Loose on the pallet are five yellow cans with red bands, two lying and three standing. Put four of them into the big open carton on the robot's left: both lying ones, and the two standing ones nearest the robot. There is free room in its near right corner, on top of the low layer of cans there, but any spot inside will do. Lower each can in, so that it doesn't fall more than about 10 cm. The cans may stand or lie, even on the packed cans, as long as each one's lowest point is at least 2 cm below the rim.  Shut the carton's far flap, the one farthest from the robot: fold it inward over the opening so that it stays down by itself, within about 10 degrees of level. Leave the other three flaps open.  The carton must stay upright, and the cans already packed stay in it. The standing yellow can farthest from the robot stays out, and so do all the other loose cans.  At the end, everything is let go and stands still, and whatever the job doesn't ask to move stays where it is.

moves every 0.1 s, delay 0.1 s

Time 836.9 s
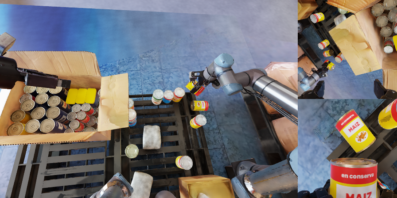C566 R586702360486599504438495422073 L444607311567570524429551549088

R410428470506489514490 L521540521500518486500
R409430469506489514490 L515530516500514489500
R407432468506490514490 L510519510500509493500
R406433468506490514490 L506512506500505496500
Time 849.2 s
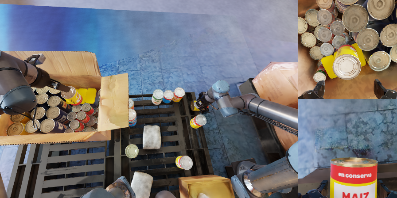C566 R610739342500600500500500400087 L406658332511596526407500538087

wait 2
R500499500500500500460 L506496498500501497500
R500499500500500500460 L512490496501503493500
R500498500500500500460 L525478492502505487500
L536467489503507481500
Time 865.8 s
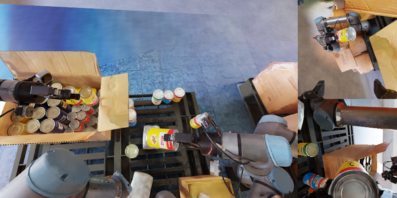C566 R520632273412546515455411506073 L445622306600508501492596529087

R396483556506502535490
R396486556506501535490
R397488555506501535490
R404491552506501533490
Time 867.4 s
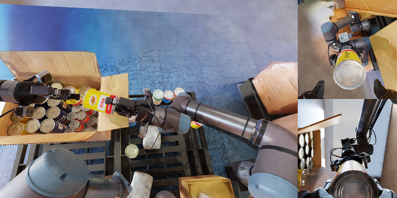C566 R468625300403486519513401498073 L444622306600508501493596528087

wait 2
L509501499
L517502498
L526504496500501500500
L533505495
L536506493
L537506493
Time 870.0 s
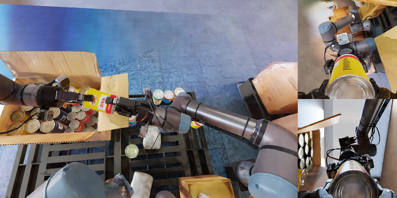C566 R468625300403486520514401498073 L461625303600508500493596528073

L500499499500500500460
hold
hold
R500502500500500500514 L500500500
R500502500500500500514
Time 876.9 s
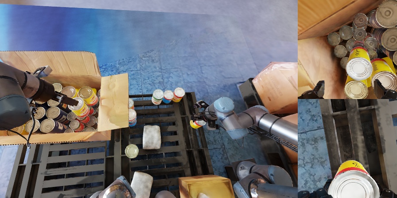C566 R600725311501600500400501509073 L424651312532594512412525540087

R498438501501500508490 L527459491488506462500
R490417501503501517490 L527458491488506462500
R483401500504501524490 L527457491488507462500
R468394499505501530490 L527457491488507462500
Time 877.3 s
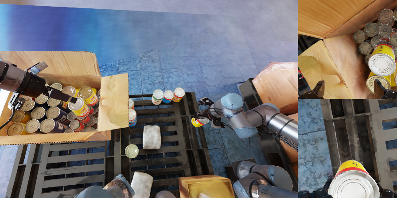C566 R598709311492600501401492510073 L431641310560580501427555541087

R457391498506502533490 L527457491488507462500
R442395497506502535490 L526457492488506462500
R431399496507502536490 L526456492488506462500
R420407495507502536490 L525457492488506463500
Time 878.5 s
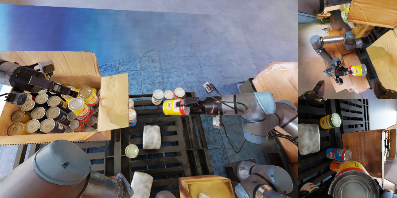C566 R538649307418556515445417507073 L445619305596521480485594530087

R384457489506501537490
R384459488506501537490
R384460489506501537490
R384461489506501537490
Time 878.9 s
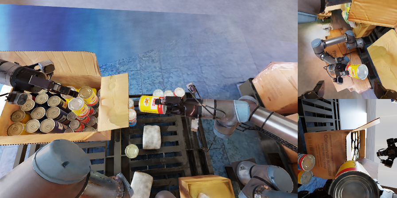C566 R510638305406528519472404503073 L445619305596521480486594530087

R384461489506501537490
R392464489505501535490
R401467490505501532490
R420474491504501526490
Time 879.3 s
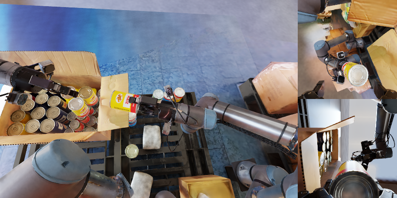C566 R483628303402498520502400499073 L445619305596521480486594530087

R437480493503500521490
R459488495502500514490
R475493497501500509490
R487497498501500505490
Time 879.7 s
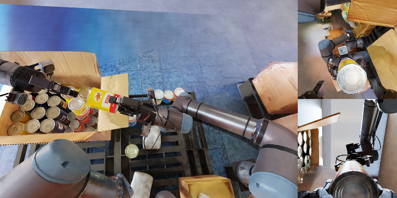C566 R469624301404482520518402497073 L445619305596521480486594530087

R494499499
R497500500
hold
hold
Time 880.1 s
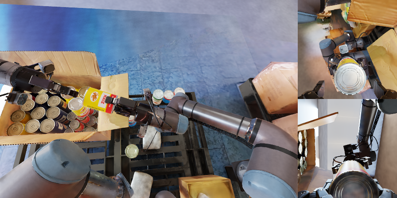C566 R467623300404480520520402496073 L445619305596521480486594530087

hold
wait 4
L509502499
L517505498
L526508497
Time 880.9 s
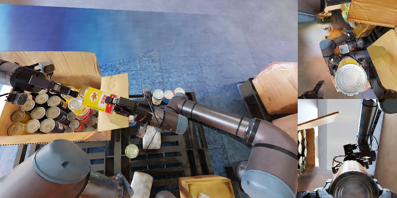C566 R467623300404479520520402496073 L445619305596521480486594530087

L533510496
L536510494
L537510493
L534508493
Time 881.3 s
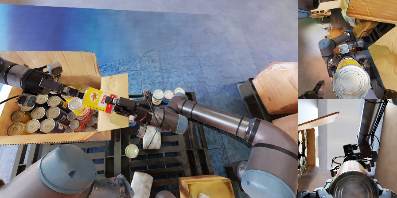C566 R467624301404480520520402496073 L453621304596521480486594530087

L530507494
L521505496
L514504498
L508502499
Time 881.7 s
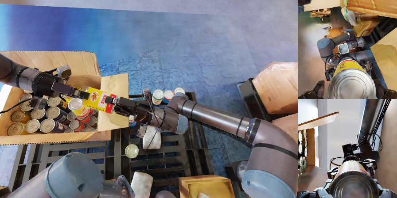C566 R467623300404480520520402496073 L460623303596521480486594530087

L504501500
L502501500
hold
hold
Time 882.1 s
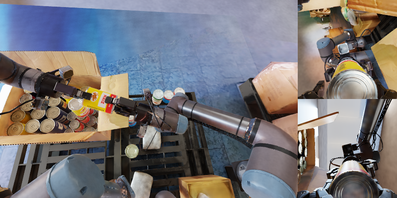C566 R467623300404480520520402496073 L461623303596521480486594530087

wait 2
L500500500500499500460
L499500500500499500460
L499500500500499500460
hold
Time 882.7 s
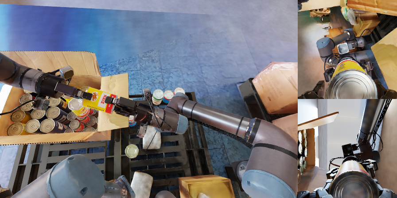C566 R467623300404479520520402496073 L461623303596521481485594530075

L500499500500500500460
L500499500500500500460
L500499500500500500460
R500501500500500500515 L500499500500500500460
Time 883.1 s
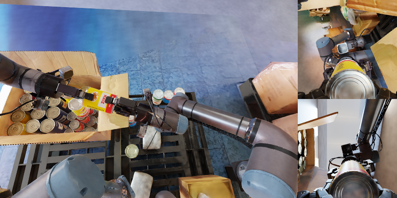C566 R467623300404479520520402496073 L461623303596521481485594530073

R500501500500500500515
R509503498500500500515 L499499500
R519505496500500500515
R539510491499500497513 L489502498502500506490
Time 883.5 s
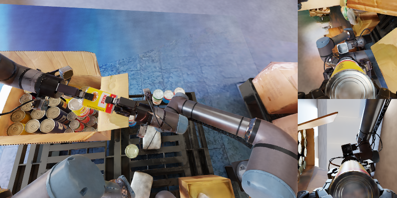C566 R468624300404480520520402496088 L461623303596521481485594530073

R557511486498500494500 L479505497503501513490
R577515480496500486500 L459509494506501524490
R593518476495500480500 L443512492508501534490
R599516474494500476500 L429514490510501542490
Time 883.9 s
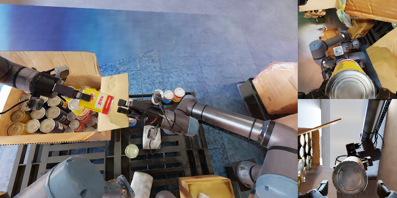C566 R482626298403487520513401498088 L455624302592533481474591533073

R601513474494500475500 L419515490512500547490
R588505476494500477500 L414517489512500550490
R574497479495500480500 L411519490513500552490
R557489484496500484500 L413526490513500552490
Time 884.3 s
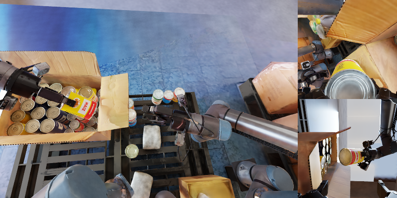C566 R505628293403508521492400502088 L436628298572568485442571541073

R543484487497500487500 L416534491513500552490
R529486491498500491500 L426548492513500552490
R518490494499500495500 L436559494513500552490
R510495497 L454571496511500547490
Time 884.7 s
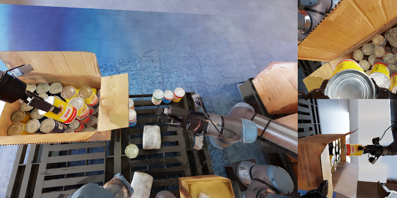C566 R515625290404518521482402505088 L417637296536593493419535546073

R505498498 L469580498510500541490
R502499499 L482587499507500529490
L490593499505500519490
L496585500503500510490
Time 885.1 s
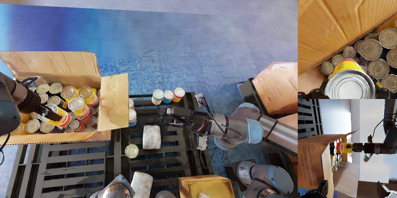C566 R516624290404519521481402505088 L409657295505600499412505548073

L498576499502500505490
L500561500
L500549500
L500534500
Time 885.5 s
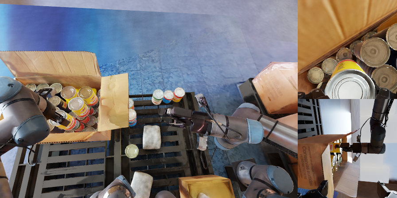C566 R516624290404519521481402505088 L409674295501600501412500548073

L500522500
L500513500
L500507500
L500504500
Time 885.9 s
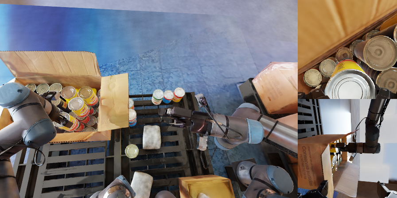C566 R516624290404519521482402504088 L409678295501600501412500548073

L500503500
L500502501
hold
hold
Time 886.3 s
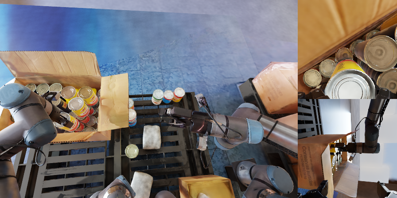C566 R516624290404519521481402505088 L409679295500600501412500548073

hold
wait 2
L500499500500500500515
L500499500500500500515
L500490500500500500515
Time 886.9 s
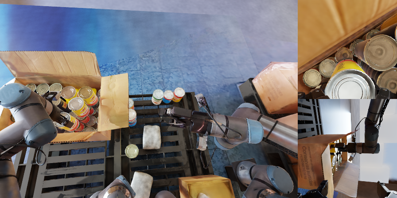C566 R516624290404519521481402505088 L409679295501600501412500548073

L500480500500500500515
L500460500501498500513
L500442501503495499500
L496424508507491498500
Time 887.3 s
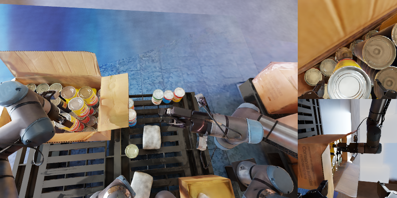C566 R516624290404519521481402505088 L409673295501600501412500547087

L493411515510487498500
L486410529513484497500
L480413541514482497500
L471424558515481497500
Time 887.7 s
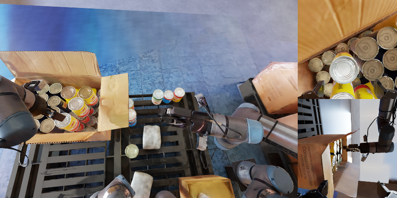C566 R516624290404519521481402505088 L407652300502600510407498537087

L464436571515481496500
L458447583515480496500
L454455591516480496500
L451461596516480496500
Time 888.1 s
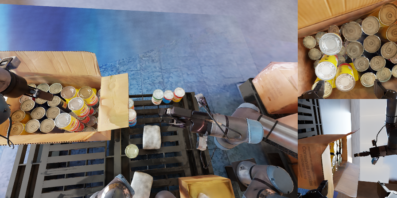C566 R516624290404519521481402505088 L397637317502597522402497521087

L450465599516480496500
L451467600516480496500
L452469599516480496500
L459475596512485497500
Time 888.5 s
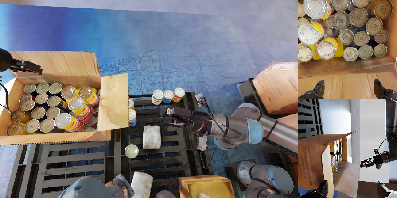C566 R516624290404519521481402505088 L385629340499593536400498504087

L465480592509489498500
L476490582505494498500
L484497573503497499500
L491512556
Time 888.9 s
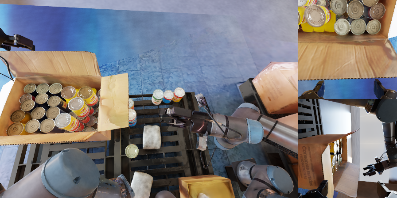C566 R516624290404519521481402505088 L376624362497591542400500495087

L495524542
L497538524
L498548510
L500546493498500500500
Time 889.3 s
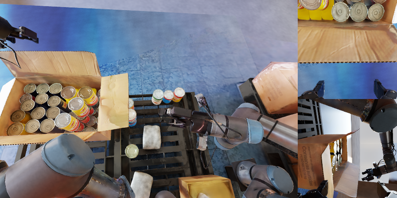C566 R516624290404519521481402505088 L375630371497590543400500494087

L501541480497500500500
L502523462494500500500
L502511448491500500500
L503503436488500499500
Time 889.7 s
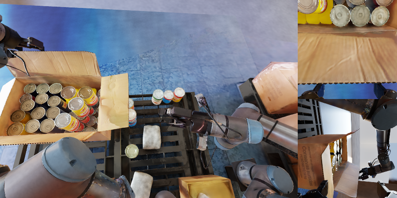C566 R516624290404519521481402505088 L375639365498592540400500494087

L503499427486500499500
L504504423485500499500
L504510421484500499500
L504522424484500499500
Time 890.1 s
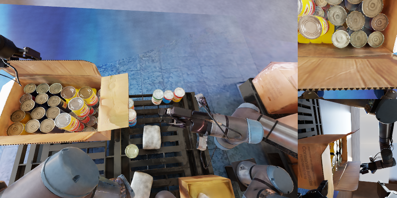C566 R516624290404519521481402505088 L376639348499596529400500494087

L504532427484500499500
L503542436484500499500
L503548444485500500500
L502549456486500500500
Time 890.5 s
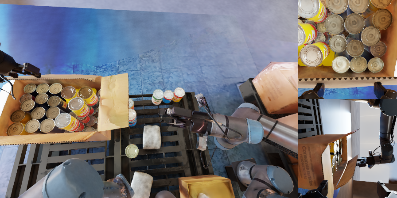C566 R516624290404519521481402505088 L378647332499599515400500494087

L502548466488500500500
L501542476490500500500
L501536483492500500500
L501531488493500500500
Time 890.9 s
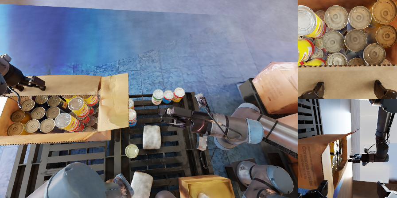C566 R516624290404519521481402505088 L378658324500600506400500494087

L501529492494500499500
L500522495495500499500
L500516497497500499500
L500510498
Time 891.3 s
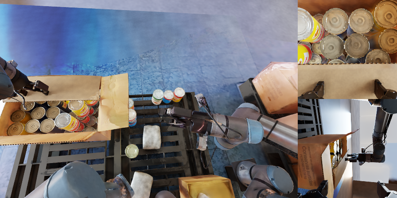C566 R516624290404519521481402505088 L378664322500600501400500494087

L500506499
L500504499
L500503500
L500502500
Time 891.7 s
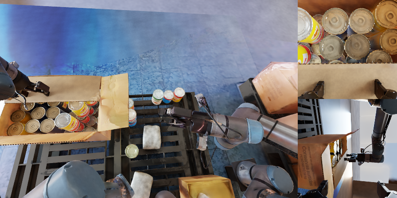C566 R516624290404519521481402505088 L378665322500600501400500494087

hold
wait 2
L500491500
L500482500
L500463500
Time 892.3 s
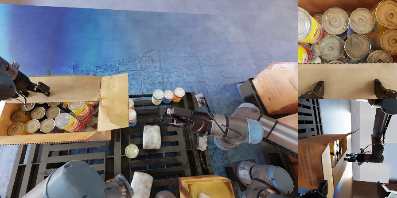C566 R516624290404519521481402505088 L378665322501600500400501494087

L500446500
L500437500
L500432500
L500442500
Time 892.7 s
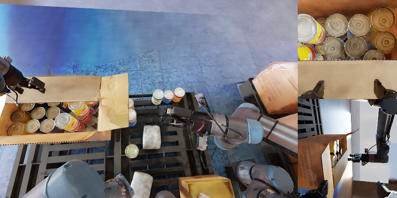C566 R516624290404519521481402505088 L378653322501600500400501494087

L500452499
L501467499
L501480499
L500488500
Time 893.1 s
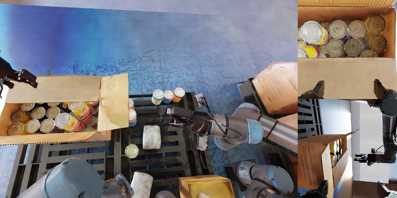C566 R516624290404519521481402505088 L378642322501600500400501494087

L500494500
L500496500
L500498500
hold
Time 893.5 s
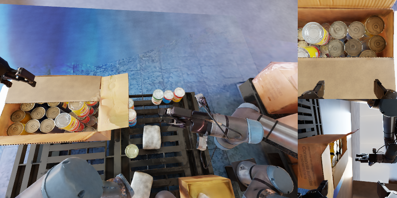C566 R516624290404519521481402505088 L378641322501600500400501494087

hold
hold
hold
hold
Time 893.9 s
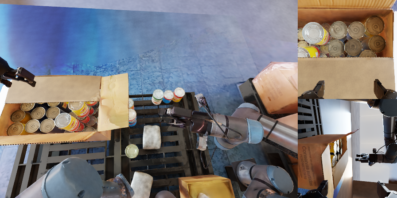C566 R516624290404519521481402505088 L378641322501600500400501494087

hold
hold
hold
hold
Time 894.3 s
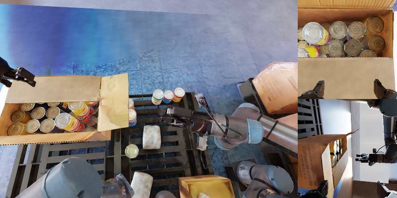C566 R516624290404519521481402505088 L378641322501600500400501494087

hold
hold
hold
hold
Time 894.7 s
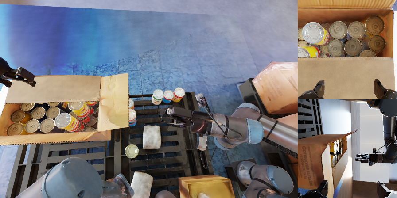C566 R516624290404519521481402505088 L378641322500600500400501494087

done
